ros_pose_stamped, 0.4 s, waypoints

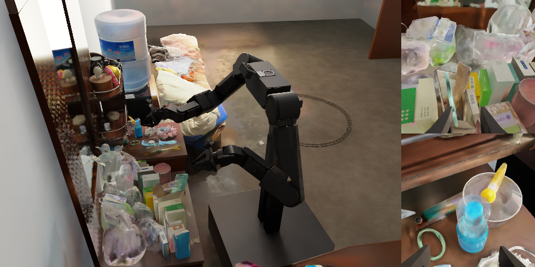R 642 -332 115, 72 -43 -54, -52 -85 -2, 54. L 481 148 158, 93 -17 -31, -16 -98 6, 23. Base. Camera 793 1466 1254, -21 -80 -56, -97 25 0
right_pose: {position: {x: 0.6422, y: -0.3321, z: 0.1149}, orientation: {x: 0.844, y: -0.241, z: 0.464, w: 0.121}}
right_gripper: {position: 0.0543}
left_pose: {position: {x: 0.4808, y: 0.1483, z: 0.1585}, orientation: {x: 0.808, y: -0.050, z: 0.582, w: 0.071}}
left_gripper: {position: 0.0227}
base: {forward: 0.0000, left: 0.0000, turn_left: 0.000}

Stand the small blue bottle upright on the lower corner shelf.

right_pose: {position: {x: 0.6391, y: -0.3346, z: 0.0924}, orientation: {x: 0.847, y: -0.261, z: 0.443, w: 0.134}}
right_gripper: {position: 0.0552}
left_pose: {position: {x: 0.4818, y: 0.1490, z: 0.1589}, orientation: {x: 0.808, y: -0.050, z: 0.583, w: 0.067}}
left_gripper: {position: 0.0228}
